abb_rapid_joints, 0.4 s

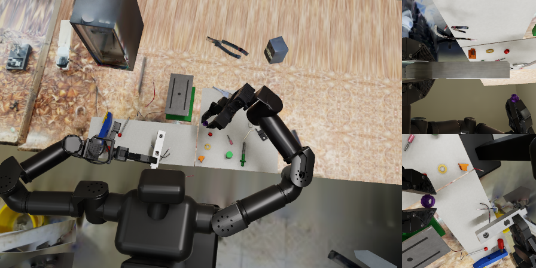R joints -101 -58 85 -101 -33 -18 86, 391 -121 193, -18 49 -85, 51 79 35, 23. L joints -51 99 -64 -137 146 46 -11, 212 84 130, -3 -96 -29, -8 -29 95, 26. Camera -20 -146 1445, 28 3 -96, 13 -99 0
T_ROB_R: MoveAbsJ [-101.4,-58.5,85.2,-101.0,-33.4,-18.2,86.5], vmax, fine, tool0;
T_ROB_R: g_MoveTo 23.4;
T_ROB_L: MoveAbsJ [-50.5,98.6,-63.8,-137.3,146.2,45.9,-11.4], vmax, fine, tool0;
T_ROB_L: g_MoveTo 26.0;

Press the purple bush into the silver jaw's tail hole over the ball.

T_ROB_R: MoveAbsJ [-104.8,-59.2,83.3,-108.3,-25.9,-20.0,83.8], vmax, fine, tool0;
T_ROB_R: g_MoveTo 0.0;
T_ROB_L: g_MoveTo 0.0;
